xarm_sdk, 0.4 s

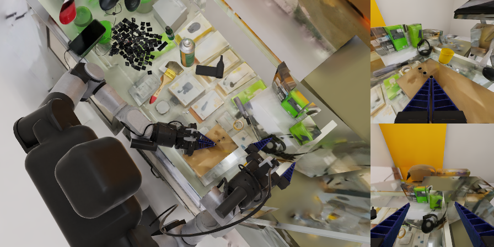R 538 -227 286, 96 13 -24, 13 -99 1, 103. L 400 -68 74, 71 -66 -25, -68 -74 0, 6. Camera 213 -160 1379, 11 16 -98, 83 -56 0
right.set_servo_cartesian([537.7, -227.0, 286.4, 176.9, -76.2, 10.7])
right.set_gripper_position(850)
left.set_servo_cartesian([399.8, -67.9, 74.0, 179.7, -75.7, -42.4])
left.set_gripper_position(53)

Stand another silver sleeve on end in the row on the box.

left.set_servo_cartesian([400.6, -67.7, 74.4, 180.2, -76.3, -42.9])
left.set_gripper_position(183)
